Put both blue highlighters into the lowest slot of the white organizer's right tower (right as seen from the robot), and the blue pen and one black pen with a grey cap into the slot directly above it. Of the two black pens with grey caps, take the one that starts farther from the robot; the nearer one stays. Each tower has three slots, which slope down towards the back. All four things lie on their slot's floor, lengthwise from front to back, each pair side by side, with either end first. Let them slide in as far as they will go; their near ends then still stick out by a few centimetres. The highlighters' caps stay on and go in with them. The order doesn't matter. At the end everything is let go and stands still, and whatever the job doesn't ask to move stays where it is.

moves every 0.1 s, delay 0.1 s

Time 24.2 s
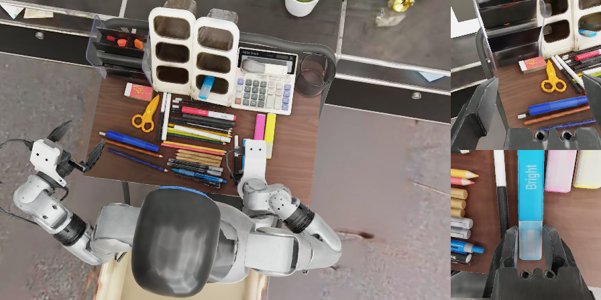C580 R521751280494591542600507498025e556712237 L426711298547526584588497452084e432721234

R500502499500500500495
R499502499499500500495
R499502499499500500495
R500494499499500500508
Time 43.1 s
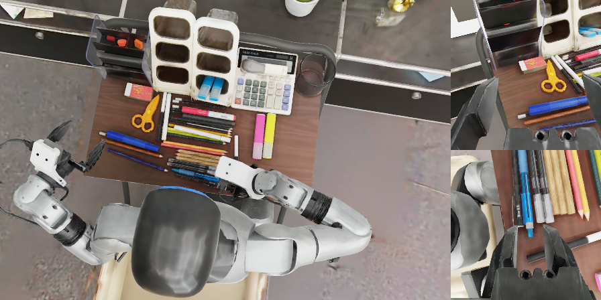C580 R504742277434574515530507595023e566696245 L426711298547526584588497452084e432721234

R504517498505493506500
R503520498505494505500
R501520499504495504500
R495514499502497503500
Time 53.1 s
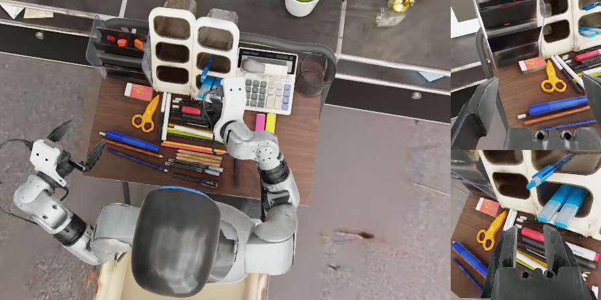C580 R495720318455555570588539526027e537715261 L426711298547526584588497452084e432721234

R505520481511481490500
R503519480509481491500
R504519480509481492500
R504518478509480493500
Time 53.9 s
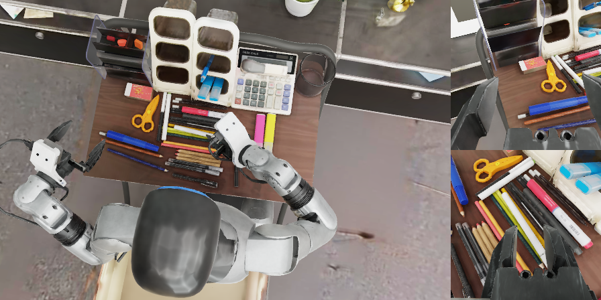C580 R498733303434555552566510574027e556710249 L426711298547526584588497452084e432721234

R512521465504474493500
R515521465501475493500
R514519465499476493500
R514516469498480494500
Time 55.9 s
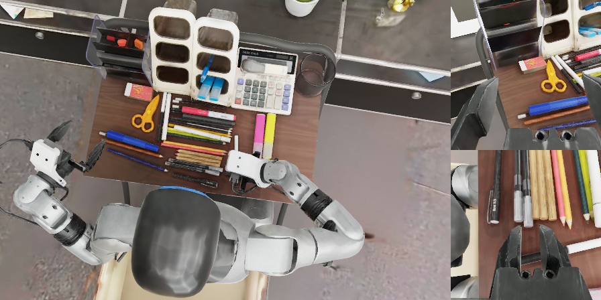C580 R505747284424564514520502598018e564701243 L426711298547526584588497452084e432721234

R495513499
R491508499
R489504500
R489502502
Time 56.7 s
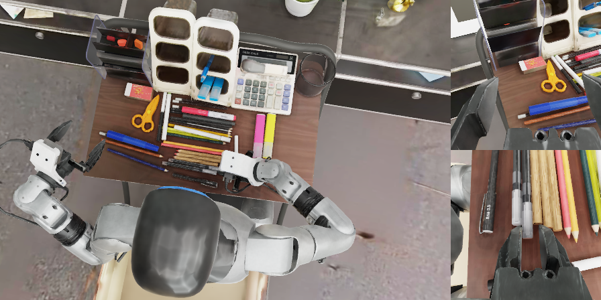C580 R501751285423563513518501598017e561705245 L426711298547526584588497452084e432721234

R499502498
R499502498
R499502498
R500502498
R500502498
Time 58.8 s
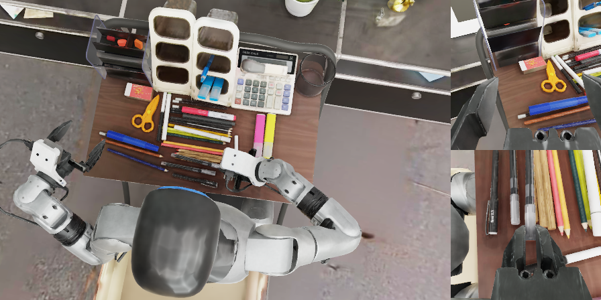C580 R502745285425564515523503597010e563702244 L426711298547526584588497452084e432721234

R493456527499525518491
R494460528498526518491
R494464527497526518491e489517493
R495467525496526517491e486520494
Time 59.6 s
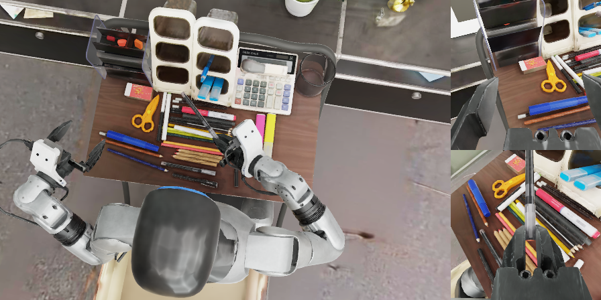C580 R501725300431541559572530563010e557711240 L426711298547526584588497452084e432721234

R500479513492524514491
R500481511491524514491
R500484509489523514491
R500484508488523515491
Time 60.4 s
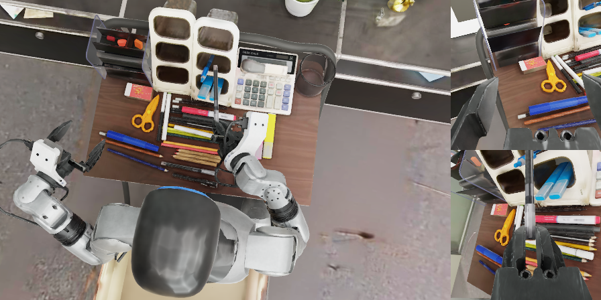C580 R502718306460545579579561505010e542720243 L426711298547526584588497452084e432721234

R501499509494506506491e490502508
R500499505498503504491
R500498502
R499496501
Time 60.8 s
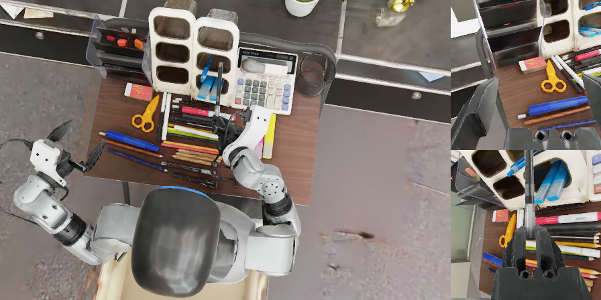C580 R502718308463549579576565495010e538721246 L426711298547526584588497452084e432721234

R499497501
R499496501
R499497500
R499497500
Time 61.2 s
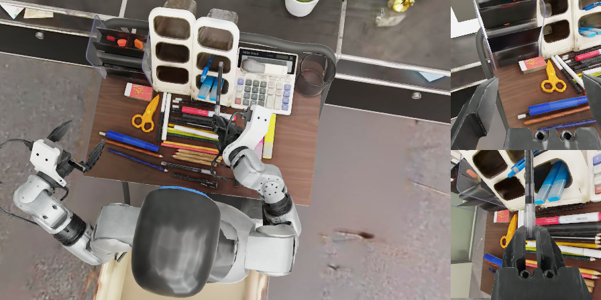C580 R502718308463549579575566495010e538721246 L426711298547526584588497452084e432721234

R499498500
R499498500
hold
hold
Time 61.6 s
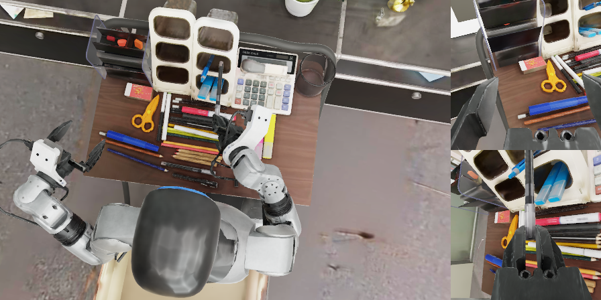C580 R502717308462548579575566495010e538721247 L426711298547526584588497452084e432721234

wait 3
R499501507495502501491
R499502515490504502491
R498506525483507503491
R501510530478509502491
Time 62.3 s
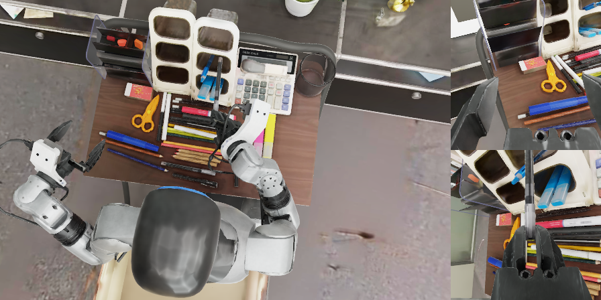C580 R501716310463550578574566493010e537720250 L426711298547526584588497452084e432721234

R501511530478509500491
R502513528479509498491
R502512523482508498491
R503511521485507498491
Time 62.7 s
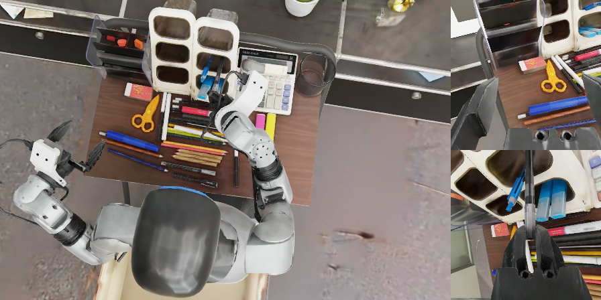C580 R500718322471568567573561469010e532714265 L426711298547526584588497452084e432721234

R502509517488506499491
R501506515490505499491e486489514
R501504509493503500491e488494508
R502502505497501499491
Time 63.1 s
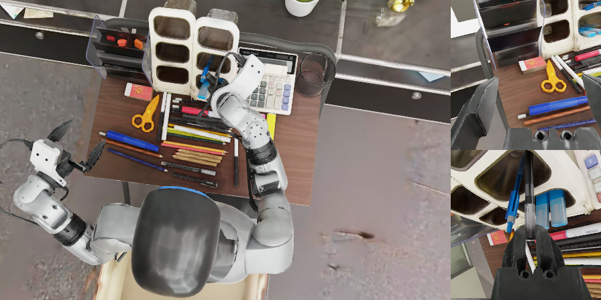C580 R499720327475577559571556457010e529710271 L426711298547526584588497452084e432721234

R505501503
R502499502
R501499502
R501499502
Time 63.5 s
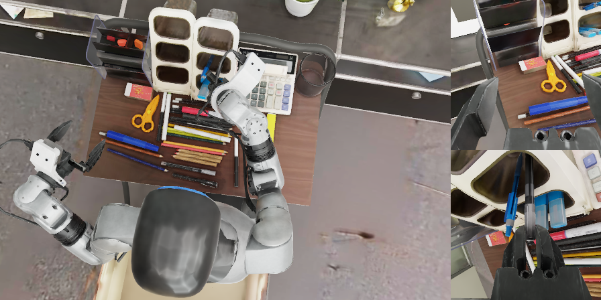C580 R500720328476578557571555455010e527709272 L426711298547526584588497452084e432721234

hold
hold
hold
hold
R500500500500500500517
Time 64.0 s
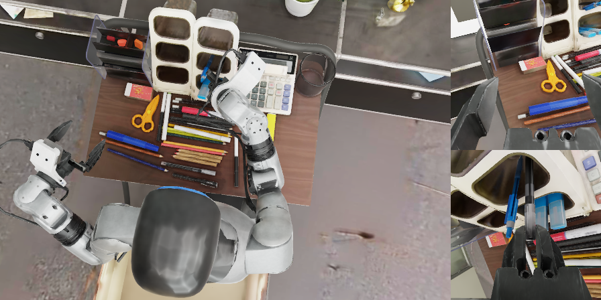C580 R500720328477578558571554455010e527709272 L426711298547526584588497452084e432721234

R500499500500500500517
R500500500500500500513
hold
hold
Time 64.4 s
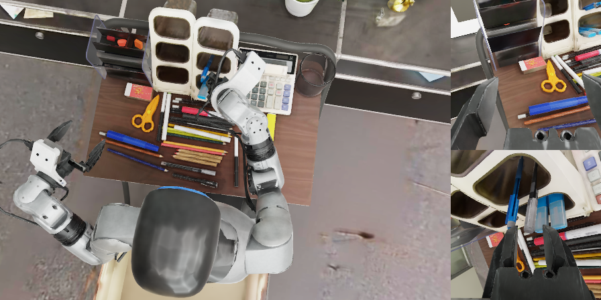C580 R500720328477578558571554455025e527709272 L426711298547526584588497452084e432721234

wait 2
R505491498503502502500
R509481497505503504500
R515471495511506508500
R518468493515508511500
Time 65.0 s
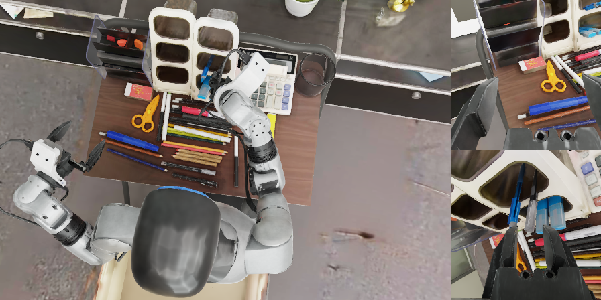C580 R502716328477575562569558456026e528710271 L426711298547526584588497452084e432721234

R533480485515512508500
R547491479513515504500
R555503475513518502500
R555507475513519501500
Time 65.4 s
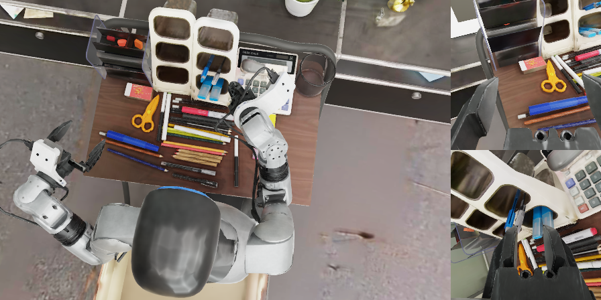C580 R512713323479565573558568456026e532715264 L426711298547526584588497452084e432721234

R551510477513518501500
R547509479512516500500
R538508483510513500500
R531506486509511499500
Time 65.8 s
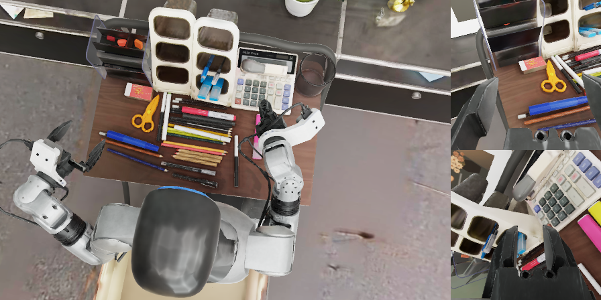C580 R530718314496554584546575454026e536722245 L426711298547526584588497452084e432721234

R518503492506506499500
R508501496503503499500
R502499499
R501501498
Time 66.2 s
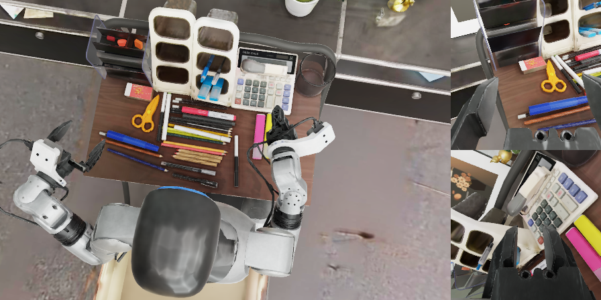C580 R538719311504547588542579456026e536723237 L426711298547526584588497452084e432721234

R500501498
R500501498
R500501498
hold
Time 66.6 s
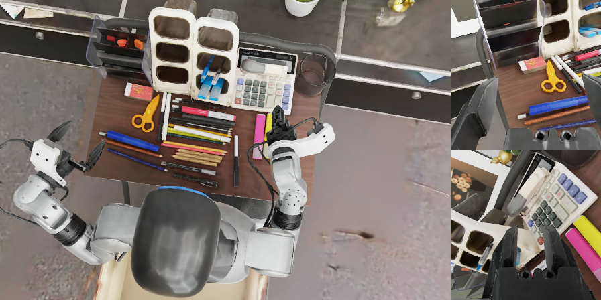C580 R538719310504547588542579456026e536723237 L426711298547526584588497452084e432721234

hold
hold
hold
hold
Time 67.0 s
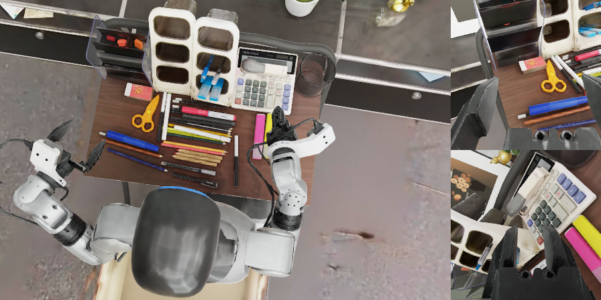C580 R538720310504547588543579455026e536723236 L426711298547526584588497452084e432721234

hold
hold
hold
hold
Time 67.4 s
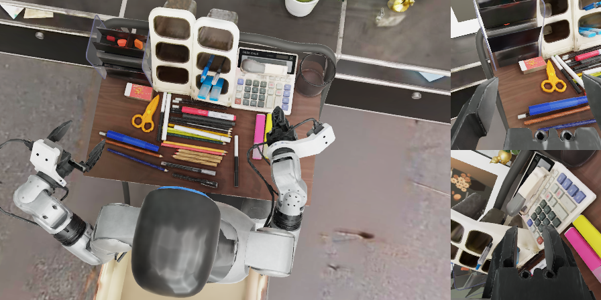C580 R538720310504547588543579455026e536723236 L426711298547526584588497452084e432721234

hold
hold
hold
hold
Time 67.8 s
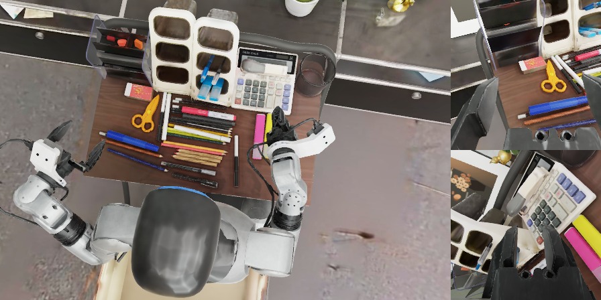C580 R538720310504547588543579455026e536723236 L426711298547526584588497452084e432721234

hold
hold
hold
hold
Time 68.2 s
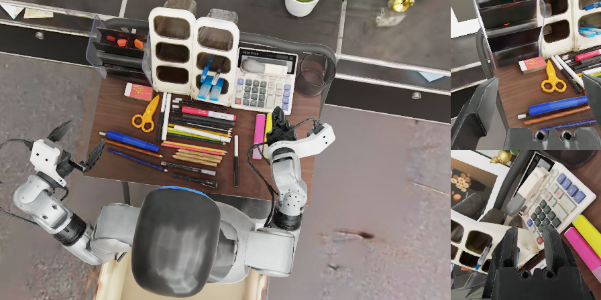C580 R538720310504547588543579455026e536723236 L426711298547526584588497452084e432721234

done
